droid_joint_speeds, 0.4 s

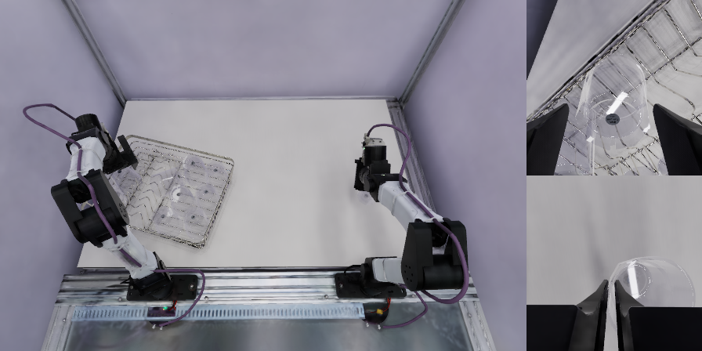R joints 1 75 40 -16 10 6, 315 -320 80, 63 -15 -76, -15 -99 6, 8. L joints 26 101 78 -43 -3 -5, 347 475 108, 35 22 -91, 52 -86 -1, 85. Camera -177 5 960, 51 0 -86, -1 -100 -1

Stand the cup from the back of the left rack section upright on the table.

[-0.01, -0.01, 0.00, -0.01, -0.02, 0.00, 0.67, -0.01, 0.01, 0.00, 0.00, -0.01, 0.00, 0.06]
